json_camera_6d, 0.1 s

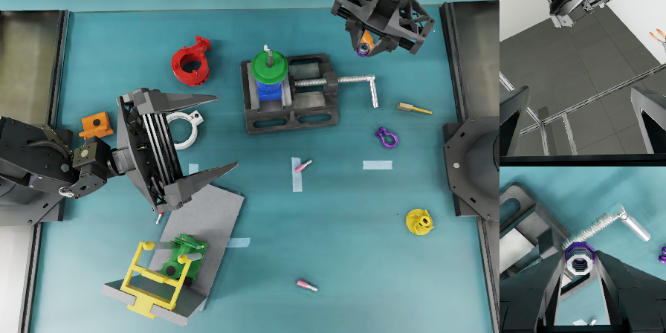R 209 -216 613, 3 24 97, 85 51 -15, 21. L -37 -40 406, 94 -25 -22, -28 -95 -11, 77. Camera 673, -2 -23 -97
{"right": {"position": [0.209, -0.216, 0.613], "rotation": [0.532, -0.825, 0.193, 0.847, 0.510, -0.153], "gripper": 0.021}, "left": {"position": [-0.037, -0.040, 0.406], "rotation": [0.180, -0.168, 0.969, -0.283, -0.953, -0.113], "gripper": 0.077}}

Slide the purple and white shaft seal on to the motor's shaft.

{"right": {"position": [0.176, -0.221, 0.592], "rotation": [0.475, -0.856, 0.203, 0.880, 0.460, -0.121], "gripper": 0.009}, "left": {"position": [-0.037, -0.040, 0.406], "rotation": [0.181, -0.167, 0.969, -0.283, -0.953, -0.112], "gripper": 0.078}}
